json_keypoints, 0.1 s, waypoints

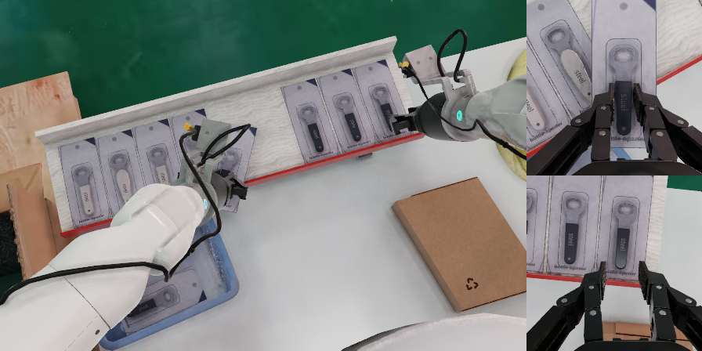R 552 -278 171, 39 6 -92, 10 -99 -2, 34. L 536 59 151, 36 -24 -90, -47 -88 4, 20. Camera 226 73 1201, 27 -7 -96, -27 -96 0
{"right": {"points": [505.7, -284.2, 281.4, 549.3, -250.8, 171.4, 554.8, -304.3, 170.5]}, "left": {"points": [493.0, 87.3, 259.1, 527.0, 41.5, 151.7, 545.9, 76.6, 150.1]}}

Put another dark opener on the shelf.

{"right": {"points": [505.9, -284.5, 281.6, 549.4, -251.1, 171.5, 554.8, -304.5, 170.5]}, "left": {"points": [501.0, 58.2, 254.6, 548.0, 27.0, 148.2, 555.1, 45.7, 147.7]}}
